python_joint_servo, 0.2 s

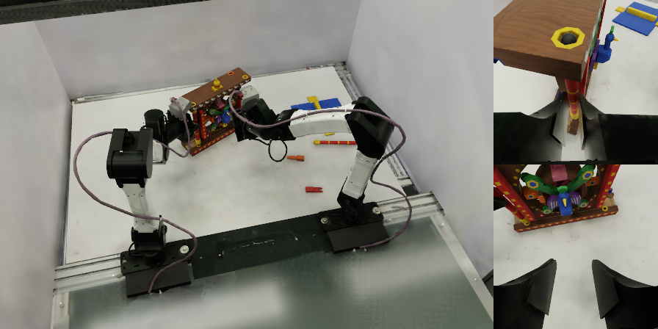R joints 50 87 56 -4 30 20, 324 -38 161, 84 22 -50, 25 -97 0, 49. L joints -13 96 38 47 36 7, 400 119 139, 65 -74 -17, -75 -66 -1, 12. Camera -595 162 1148, 61 -14 -78, -22 -98 0
right.servo_j([0.871, 1.517, 0.974, -0.071, 0.517, 0.343])
right.gripper.move(0.049)
left.servo_j([-0.227, 1.678, 0.661, 0.813, 0.623, 0.130])
left.gripper.move(0.012)

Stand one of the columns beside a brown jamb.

right.gripper.move(0.050)
left.servo_j([-0.228, 1.680, 0.656, 0.811, 0.627, 0.132])
left.gripper.move(0.000)
